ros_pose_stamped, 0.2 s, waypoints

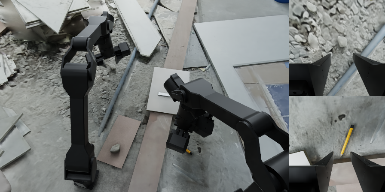R 217 -43 65, 0 -1 -100, -99 14 -1, 35. L 479 325 55, 19 4 -98, 60 -80 8, 46. Camera -117 -5 716, 57 16 -81, 27 -96 0
right_pose: {position: {x: 0.2171, y: -0.0427, z: 0.0649}, orientation: {x: 0.657, y: -0.754, z: 0.007, w: 0.003}}
right_gripper: {position: 0.0346}
left_pose: {position: {x: 0.4790, y: 0.3251, z: 0.0547}, orientation: {x: 0.943, y: 0.317, z: 0.098, w: 0.011}}
left_gripper: {position: 0.0461}

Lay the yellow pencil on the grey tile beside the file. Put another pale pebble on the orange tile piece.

right_pose: {position: {x: 0.2039, y: -0.0484, z: 0.0626}, orientation: {x: 0.551, y: -0.835, z: -0.001, w: 0.004}}
right_gripper: {position: 0.0342}
left_pose: {position: {x: 0.4984, y: 0.3332, z: 0.0545}, orientation: {x: 0.929, y: 0.356, z: 0.100, w: 0.017}}
